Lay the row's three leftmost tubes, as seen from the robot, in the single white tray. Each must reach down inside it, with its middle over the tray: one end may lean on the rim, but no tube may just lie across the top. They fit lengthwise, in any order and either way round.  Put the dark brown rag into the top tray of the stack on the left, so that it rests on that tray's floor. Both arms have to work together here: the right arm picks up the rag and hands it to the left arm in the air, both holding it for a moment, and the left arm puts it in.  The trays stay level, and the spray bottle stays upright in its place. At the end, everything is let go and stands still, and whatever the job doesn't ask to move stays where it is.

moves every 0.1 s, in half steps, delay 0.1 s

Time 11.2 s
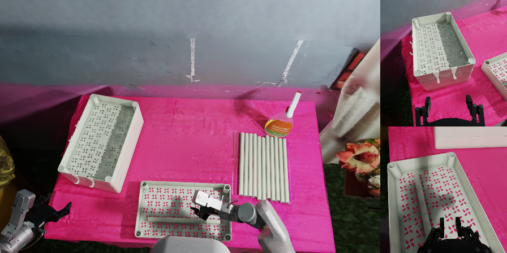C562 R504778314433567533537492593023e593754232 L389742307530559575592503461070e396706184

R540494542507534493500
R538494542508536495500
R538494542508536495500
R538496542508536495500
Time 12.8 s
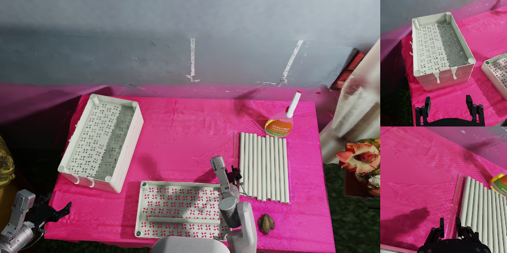C562 R542782352516561578592461511023e549764227 L389742307530559575592503461070e396706184

R530514539506520497500
R525514530504516498500e484500526
R514504519502510500500e506502520
R512502517502506500500
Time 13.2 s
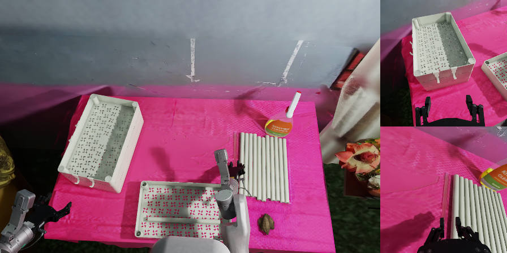C562 R546785357524559577592460502023e544764231 L389742307530559575592503461070e396706184

R514502519504508500500
R514506517504508500500
R510504515502506500500e512502517
R509502513502506500500e522504518
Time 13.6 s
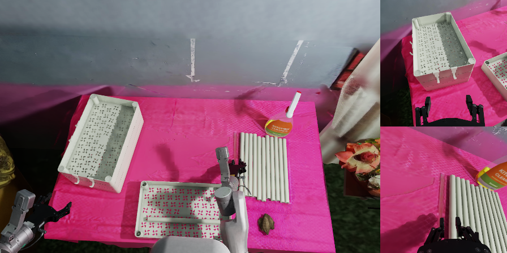C562 R548787359529558576591459496023e544764233 L389742307530559575592503461070e396706184

R511498513504506498500
R509498511
R507502511502504502500
R507500511e518502516
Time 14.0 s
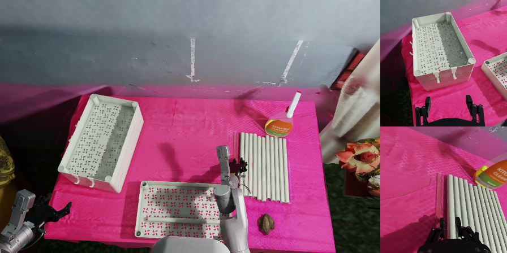C562 R550788361532557576590457493023e546764235 L389742307530559575592503461070e396706184

R503498506e519502512
R505492506
R500492504
R500494504
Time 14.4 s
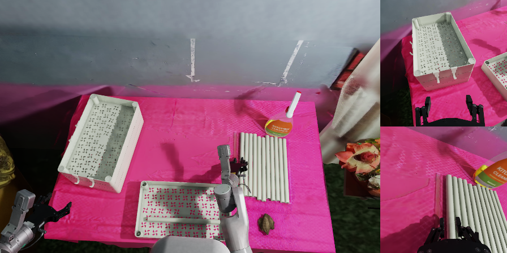C562 R550788361532557576590458493023e547764236 L389742307530559575592503461070e396706184

R500494502
R500494502
R500494502
R502494502
R502494502
R500496502
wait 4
R506510501500502500500
R512524501502504500500
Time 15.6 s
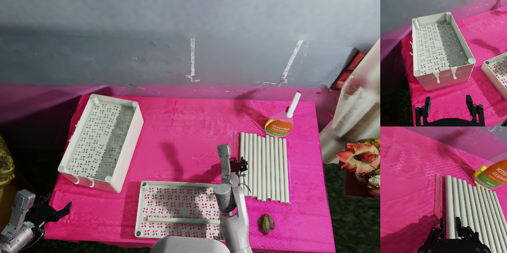C562 R550788362533556576590458492023e548764236 L389742307530559575592503461070e396706184

R514530499
R512532497e530502501
R508518497498500500477e530502503
R506506499500498496477
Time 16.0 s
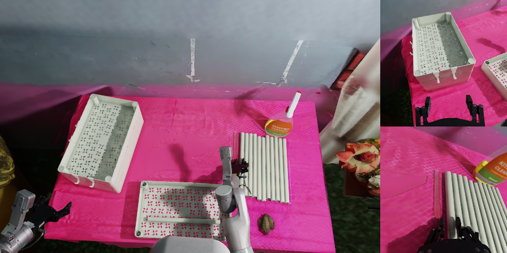C562 R553792362534555576590458490015e550764236 L389742307530559575592503461070e396706184

R498504498498498500486
R498504498498500500486
R500506498498500500486
R496468498
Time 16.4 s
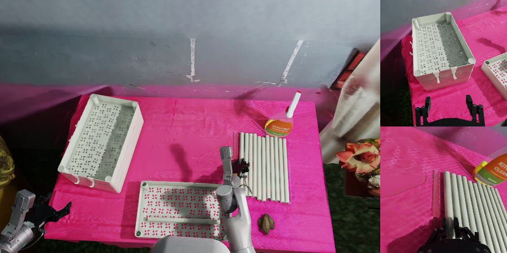C562 R553792362534556576590458491015e551764237 L389742307530559575592503461070e396706184

R494428499
R492398505
R493394507
R495434507e508498525
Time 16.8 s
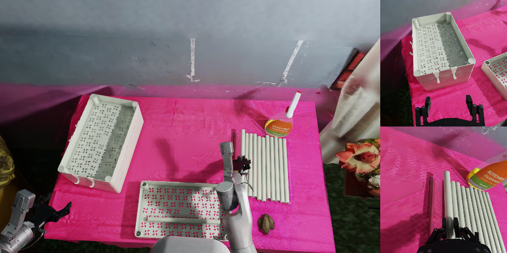C562 R552778361534557575590458492014e551764240 L389742307530559575592503461070e396706184

R497472506e509500513
hold
hold
hold
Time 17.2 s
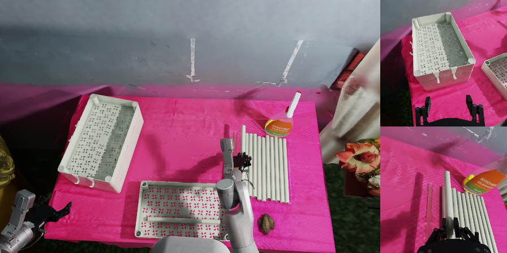C562 R551774362533556576590458491014e552764242 L389742307530559575592503461070e396706184

hold
R480500484498484502490
R460500466495470507490
R455502454493464507490
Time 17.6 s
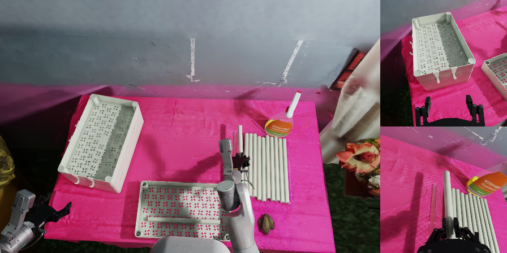C562 R547774359524557579591459502014e554764239 L389742307530559575592503461070e396706184

R453506450491464509490
R459502452493464507490
R459502454493464507490
R458500456493464507490
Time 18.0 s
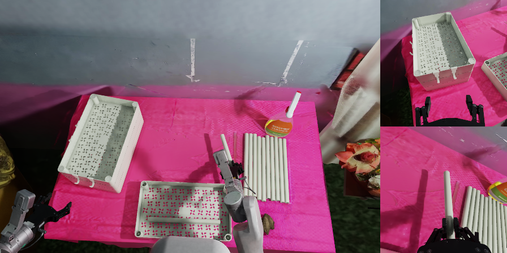C562 R535774349495564577589469532014e564764232 L389742307530559575592503461070e396706184

R458500456492462505490
R458498458494462505490
R460500458495464507490e543488486
R458500456495464507490e535490487
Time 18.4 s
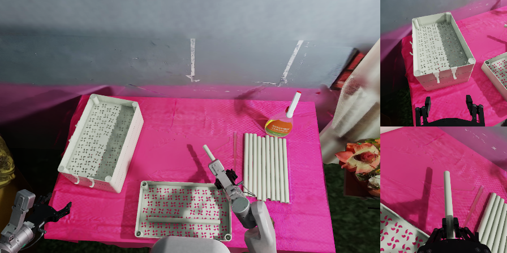C562 R526774341474566570580475554014e575762231 L389742307530559575592503461070e396706184

R458502456493464507490
R458502456493462507490
R460498460495464507490
R460498460495464507490
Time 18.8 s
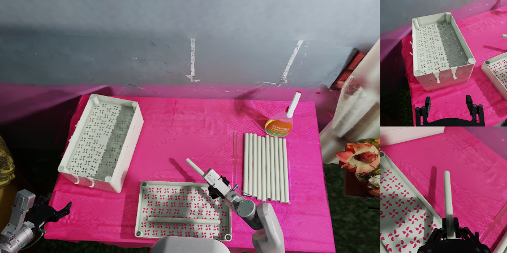C562 R515774331450567555562484577014e583759231 L389742307530559575592503461070e396706184

R458498460495464507490
R458502460495464507490e516494517
R456502460495462507490e510496521
R456502460493464507490
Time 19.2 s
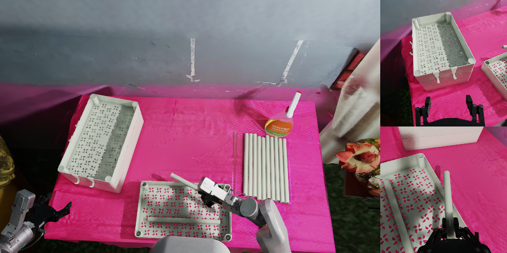C562 R505774321434566536540491591014e587757235 L389742307530559575592503461070e396706184

R456500460493464507490
R458502462495464507490
R460506466495462507490
R465516469495464507490e521484546
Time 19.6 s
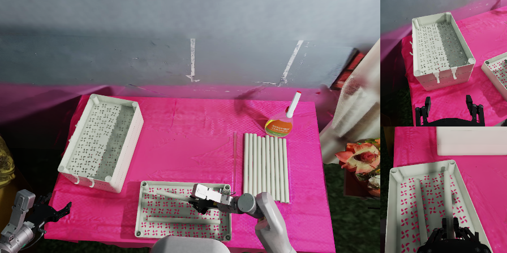C562 R497775314424563516518497598014e589756240 L389742307530559575592503461070e396706184

R471522475495466507490e523482548
R484540483496482502490
R489546493
R491544489
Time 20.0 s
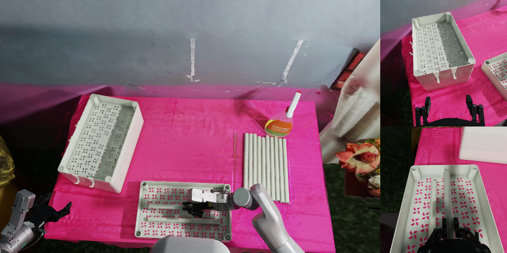C562 R492782310421561503504499600014e591754245 L389742307530559575592503461070e396706184

R493526491e512494501
R498522496e515490507
R504524502
R502524500
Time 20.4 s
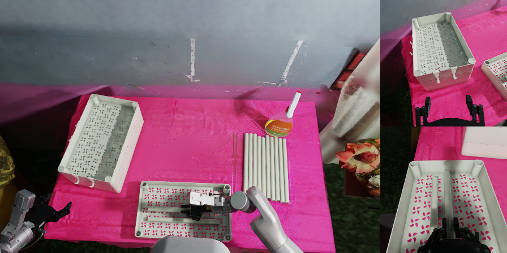C562 R492786309421561503503500600014e592754245 L389742307530559575592503461070e396706184

R502520500
R500518498
R500516500
R500516498
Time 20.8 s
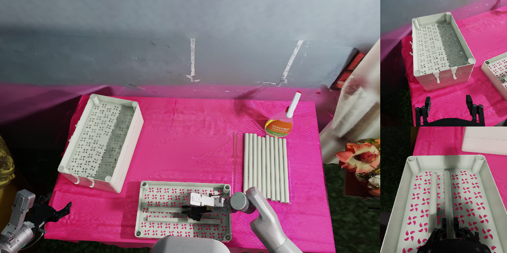C562 R492789309421561503503500600014e592754244 L389742307530559575592503461070e396706184

R500516500
R500512498
R500506498e507496505
Re507496505
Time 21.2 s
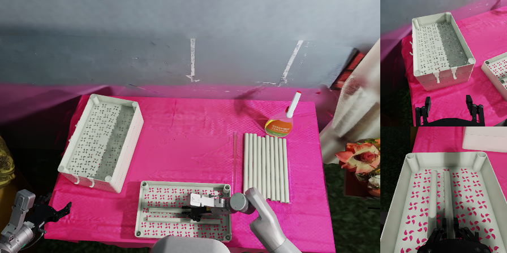C562 R491791309421561503504500600014e592754244 L389742307530559575592503461070e396706184

hold
hold
hold
R500502502502500500514
R500502500500500500510
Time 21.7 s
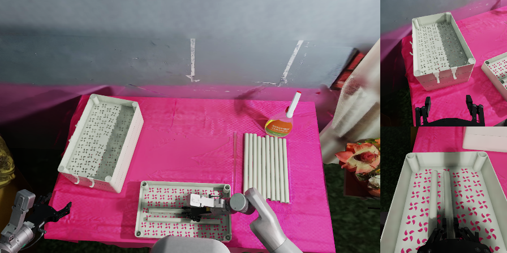C562 R492791309421561503503499600015e592753244 L389742307530559575592503461070e396706184

R500502500500500498508
hold
hold
hold
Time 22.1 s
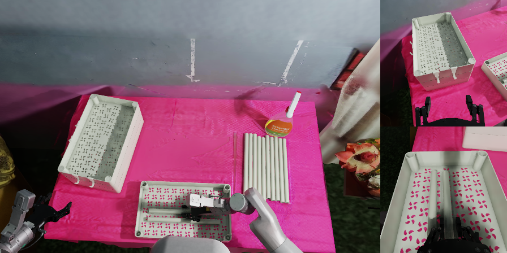C562 R492791309421562503504500600023e593753245 L389742307530559575592503461070e396706184

R504454504
R511410507
R523412526506510499500
R531444533508522495500
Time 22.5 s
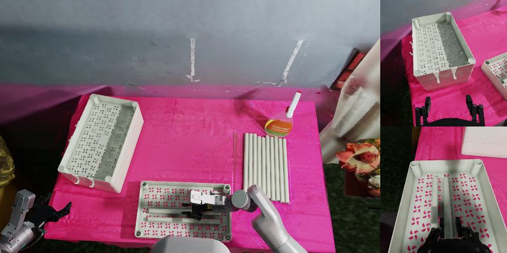C562 R494779311422562505506499600023e594752245 L389742307530559575592503461070e396706184

R540476534507530493500
R542492534507534493500
R545504534505536491500
R545504534505536491500
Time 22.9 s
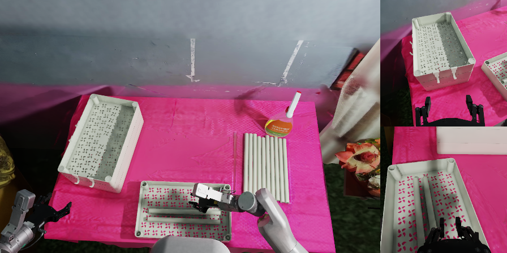C562 R502776319429565527529493595023e595752241 L389742307530559575592503461070e396706184

R546504536507536493500
R545504534507536493500
R545504532505536493500
R544502534505536493500
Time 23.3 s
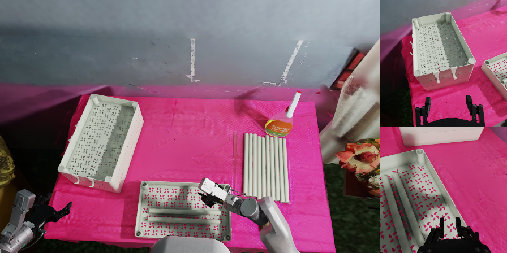C562 R512777327443567547552485584023e592754234 L389742307530559575592503461070e396706184

R544502536505538493500
R542504536505538493500
R542502534505536493500
R542502536507536493500
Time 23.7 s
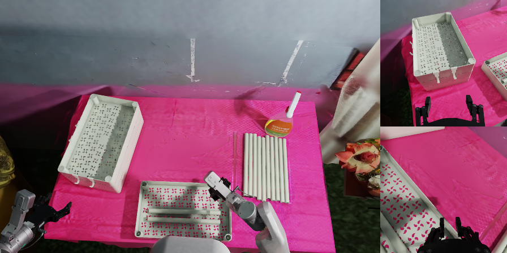C562 R524777336465567565574476563023e584758230 L389742307530559575592503461070e396706184

R542502538507536493500
R542506534506536495500
R542508534505536493500
R542510534505536493500
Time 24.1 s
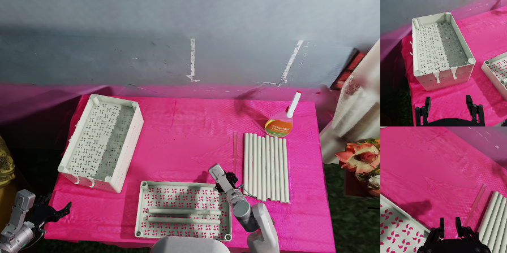C562 R533777344488564576586468541023e572762228 L389742307530559575592503461070e396706184

R540512534506536495500e409518495
R540516534506538495500e403514495
R540522536504534496500
R542524538504530496500
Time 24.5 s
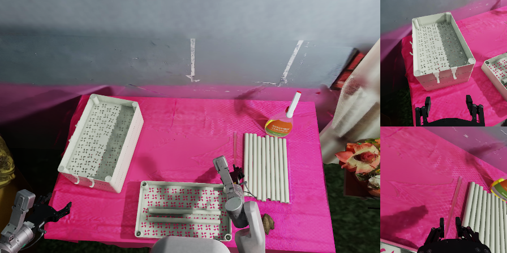C562 R541780350508562578591463520023e559764228 L389742307530559575592503461070e396706184

R544522538506528495500
R533522531504522498500
R526522524502518498500
R515512515502510498500
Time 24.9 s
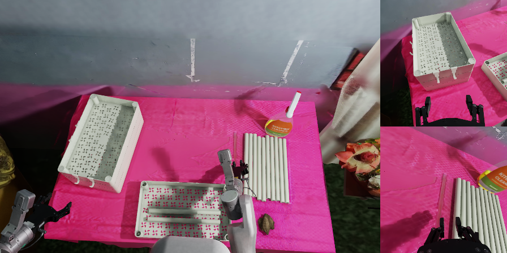C562 R549784357523558578591459503023e550764231 L389742307530559575592503461070e396706184

R511510513502508500500e505500514
R517510512502510498500e510502515
R517510512502508496500
R511510511500506498500
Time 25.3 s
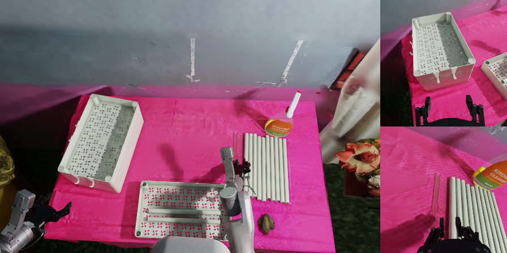C562 R552786359529557577591458497023e548764233 L389742307530559575592503461070e396706184

R509510509500506500500
R509508509
R509508507502506500500e517502510
R511506507502506500500e519502514
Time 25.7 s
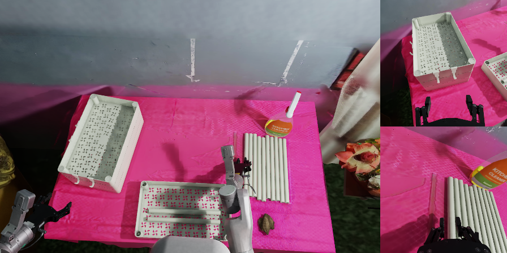C562 R553787361532557576591459493023e548764235 L389742307530559575592503461070e396706184

R509504507
R504502504
hold
hold
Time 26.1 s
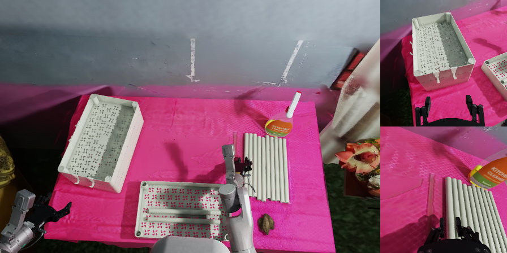C562 R554788362532556576590458492023e550764236 L389742307530559575592503461070e396706184

hold
R510518497
R516534496500502500500
R517538492
R514530495e526500497
R508516497500500498477e526500501
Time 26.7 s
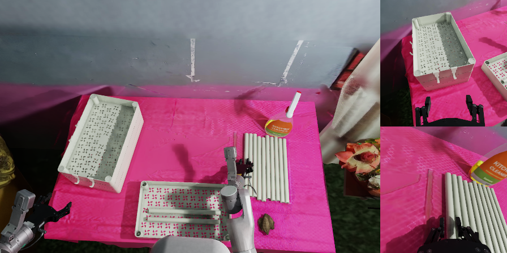C562 R557793361533556576591459491023e551764235 L389742307530559575592503461070e396706184

R504504500500500496477
R500502498500500500484
R498502498498500500484
R498502500498500500484
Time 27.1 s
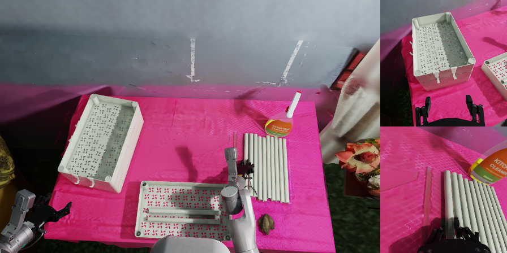C562 R558793361534555576590457491017e554765235 L389742307530559575592503461070e396706184

R496464500
R494428499
R490398505
R490396505
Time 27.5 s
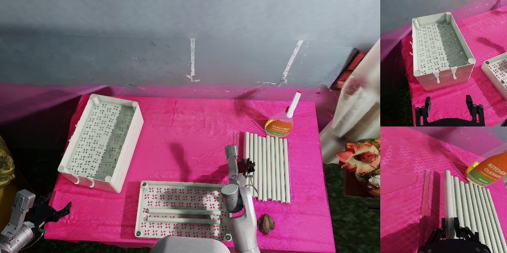C562 R557781360534557575590457492017e554764238 L389742307530559575592503461070e396706184

R493434507e510498523
R497472506e509500511
hold
hold
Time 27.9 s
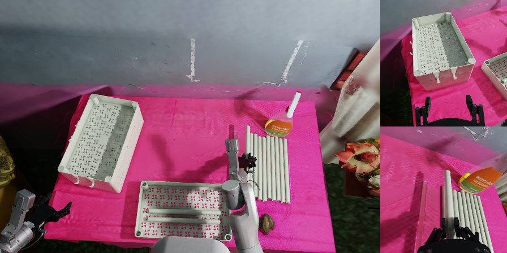C562 R556775361534556576590457492017e556764240 L389742307530559575592503461070e396706184

hold
R479498486498484504490
R455498472495468507490
R452500460493464507490
R450504459491464509490e523498464
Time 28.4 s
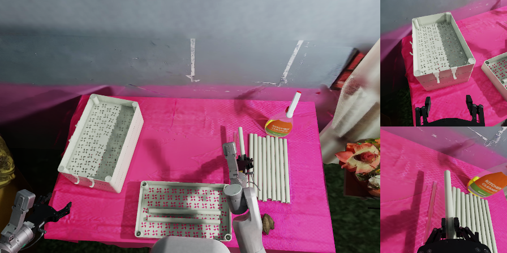C562 R547775356514560579592462513017e561764236 L389742307530559575592503461070e396706184

R452504460491466509490
R454500462493464507490
R452500462493462507490
R452500464495464507490
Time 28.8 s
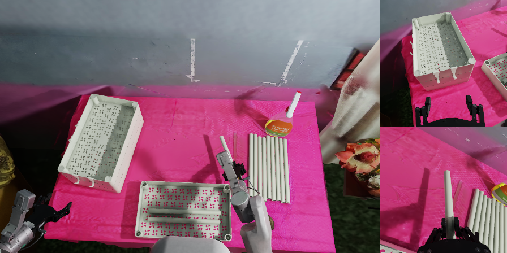C562 R536775349489565576587470538017e571762233 L389742307530559575592503461070e396706184

R452500464495464507490
R450500463493462507490
R452500462492462505490
R453498466495464507490e535486507
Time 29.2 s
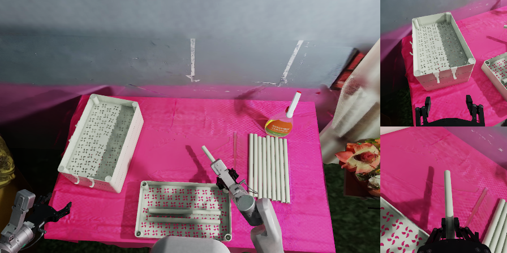C562 R526775342469567567577477559017e581760233 L389742307530559575592503461070e396706184

R453498466495464507490e527490507
R453498466493464507490
R453500466493464507490
R453500466495464507490
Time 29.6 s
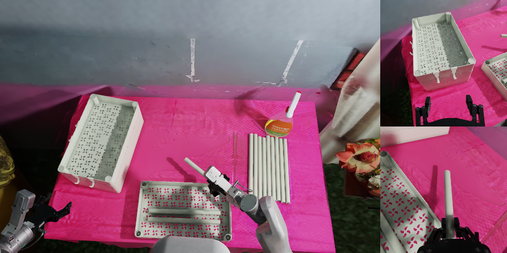C562 R514774333446567551557485581017e588757237 L389742307530559575592503461070e396706184

R453500466493462509490
R453500466493462509490
R455500470495464507490
R451500467493464507490
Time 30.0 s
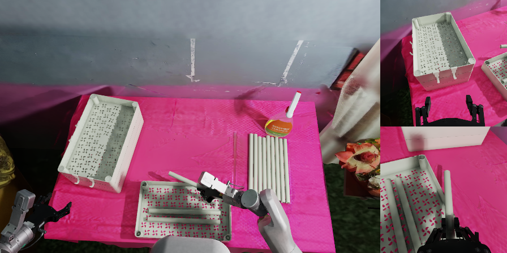C562 R505774326432566533537492593017e591755242 L389742307530559575592503461070e396706184

R453502468493464509490
R455504472493464509490
R461514476493466507490
R464520479495466507490
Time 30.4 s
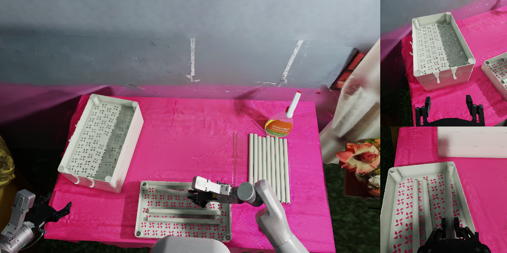C562 R495776319422562507509499600017e591753250 L389742307530559575592503461070e396706184

R473536487496480504490
R481542494e507494507
R485542491e510494499
R495526492
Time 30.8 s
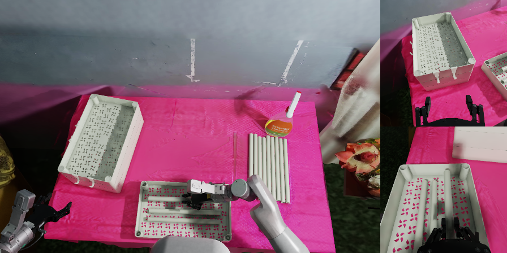C562 R492783317421561503503500600017e590753253 L389742307530559575592503461070e396706184

R500520496
R500522498
R500526498
R500520498
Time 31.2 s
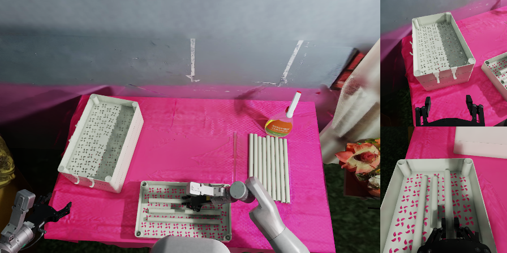C562 R492787317421562502503500600017e591752252 L389742307530559575592503461070e396706184

R498516498e508494501
R498516498e508494503
R502516500
R500514500
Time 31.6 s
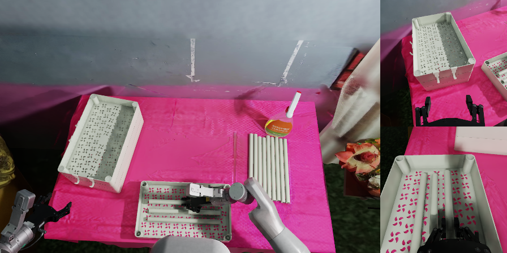C562 R492790317421562502503500600017e591752252 L389742307530559575592503461070e396706184

R500510500
R498506498
hold
hold
